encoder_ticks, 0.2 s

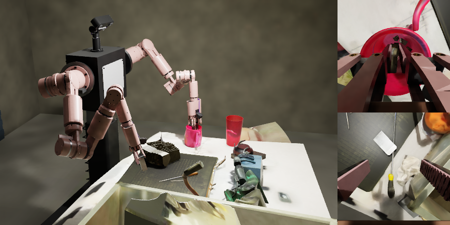R joints -72 55 122 -128 56 136 -17, 391 -432 174, 29 3 -96, 64 -75 17, 81. L joints -129 -87 136 -96 -33 105 -41, 431 211 76, 9 -6 -99, -47 -88 1, 13. Camera 940 -1614 885, -32 88 -34, 94 34 0
1229,2671,3432,589,2688,3595,1856,81,585,1059,3596,956,1678,3245,1583,13

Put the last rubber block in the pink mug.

1229,2671,3432,589,2688,3595,1856,81,585,1059,3598,961,1679,3242,1584,28
